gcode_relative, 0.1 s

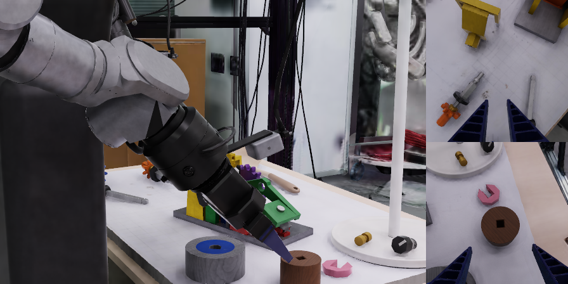R 203 -233 65, 70 -10 -70, -14 -99 0, 76. L 236 300 145, 31 -35 -88, -73 -69 2, 25. Camera -261 -909 385, 47 86 -21, 88 -48 0

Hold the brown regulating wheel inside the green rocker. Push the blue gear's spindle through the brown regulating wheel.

T1 G91 G1 X-0.8 Y0.1 Z-0.4 A-0.1 B0.1 C0.2 S75.8
T2 G91 G1 X-2.0 Y1.2 Z-0.7 A0.1 B-0.4 C-0.5 S26.2
